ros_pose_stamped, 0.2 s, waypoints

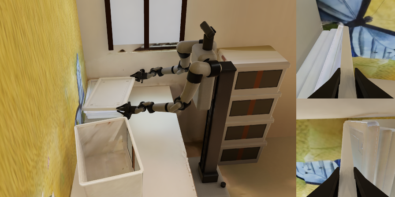R 430 -552 139, 98 -16 -13, -13 4 -99, 20. L 550 -103 140, 94 -31 -13, 13 -4 99, 20. Camera 504 1585 1381, -8 -82 -56, -100 10 0
right_pose: {position: {x: 0.4301, y: -0.5517, z: 0.1394}, orientation: {x: -0.482, y: 0.576, z: -0.499, w: 0.431}}
right_gripper: {position: 0.0199}
left_pose: {position: {x: 0.5501, y: -0.1027, z: 0.1400}, orientation: {x: 0.609, y: 0.441, z: 0.384, w: 0.536}}
left_gripper: {position: 0.0199}

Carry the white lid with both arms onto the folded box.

right_pose: {position: {x: 0.4315, y: -0.5524, z: 0.1376}, orientation: {x: -0.485, y: 0.578, z: -0.497, w: 0.428}}
right_gripper: {position: 0.0404}
left_pose: {position: {x: 0.5499, y: -0.1040, z: 0.1372}, orientation: {x: 0.610, y: 0.442, z: 0.382, w: 0.535}}
left_gripper: {position: 0.0401}
